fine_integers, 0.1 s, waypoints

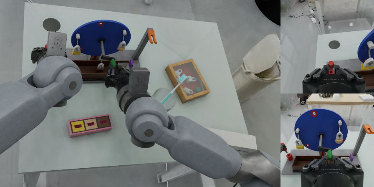R 591 -12 150, 81 3 -59, 4 -100 0, 14. L 662 175 106, 71 5 -71, -3 -99 -10, 15. Camera 161 195 880, 40 -33 -86, -13 -94 31
59085,-1220,15033,-27843,-567,-14100,1405,66175,17510,10595,-28274,1012,-11697,1463

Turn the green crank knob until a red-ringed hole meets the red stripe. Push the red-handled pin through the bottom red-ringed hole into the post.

59042,-445,13846,-27879,-530,-14119,0,61981,13752,10796,-24528,6405,-14003,0
